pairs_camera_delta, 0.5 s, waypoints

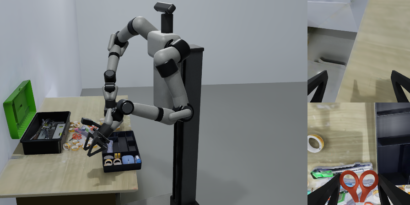R -234 106 1902, 0 93 36, 6 36 -93, 50. L -277 203 1452, -64 76 -13, -36 -15 92, 89. Base. Camera 836, 0 -94 -34

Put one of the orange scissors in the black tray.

R: position x=+17 y=+41 z=-113 rotation rx=-0.2 ry=+32.1 rz=+11.6 grip=-42 | L: position x=+0 y=+0 z=+0 rotation rx=-0.1 ry=-0.1 rz=+0.0 | base forward=+0 left=+0 turn_left=+0.0
